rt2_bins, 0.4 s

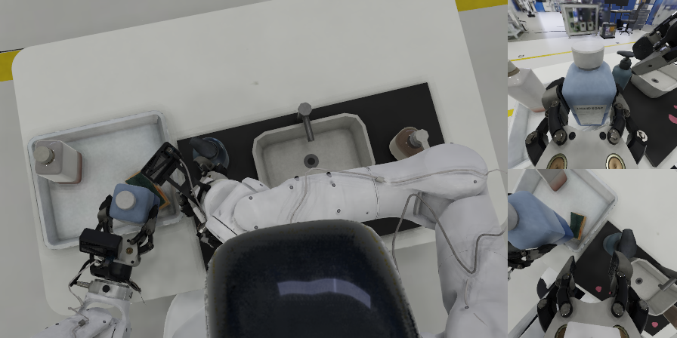R 329 109 188, 39 37 -84, 68 -74 0, 64. L 307 225 170, 93 -36 -9, -36 -93 2, 72. Camera 160 20 1348, 15 -2 -99, -16 -99 0

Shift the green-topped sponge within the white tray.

0 133 156 102 127 127 117 95 135 166 120 128 128 147 187
